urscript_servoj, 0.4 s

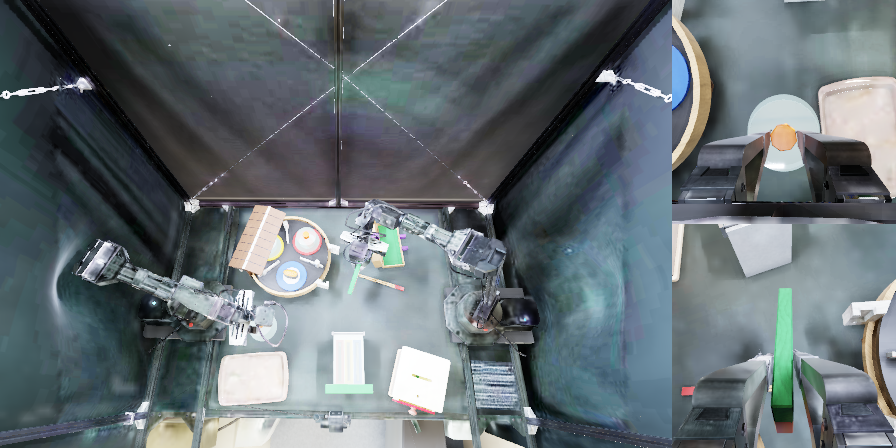R joints -35 18 -4 36 88 -109, 120 -63 175, -58 17 -79, 33 94 -4, 14. L joints -19 -34 46 6 59 -19, -61 236 179, -3 -34 -94, -100 5 1, 21. Camera -221 -1 1245, 42 1 -91, 1 -100 0
servoj([-0.6049, 0.3115, -0.0661, 0.6280, 1.5434, -1.9110]) # right
rq_move(199) # right
servoj([-0.3269, -0.5948, 0.8072, 0.1027, 1.0213, -0.3359]) # left
rq_move(167) # left

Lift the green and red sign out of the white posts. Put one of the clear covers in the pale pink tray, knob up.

servoj([-0.4007, 0.0638, 0.2125, 0.3107, 1.3385, -1.6603]) # right
rq_move(255) # right
servoj([-0.6291, -0.4924, 0.8682, 0.2133, 0.8974, -0.6364]) # left
rq_move(221) # left
